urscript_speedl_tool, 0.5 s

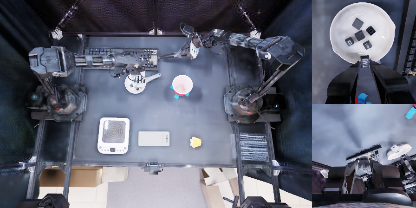R 118 913 512, -72 69 -3, -26 -31 -91, 23. L -87 937 371, 0 100 1, 2 -1 100, 14. Camera 1004, -1 97 25, 100 1 0

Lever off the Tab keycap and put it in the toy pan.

speedl(in_tool([0.000, 0.000, 0.000, 0.00, 0.00, 0.00]), a=5) # right
rq_move(255) # right
speedl(in_tool([0.003, -0.006, 0.044, 0.00, -0.01, 0.00]), a=5) # left
rq_move(255) # left
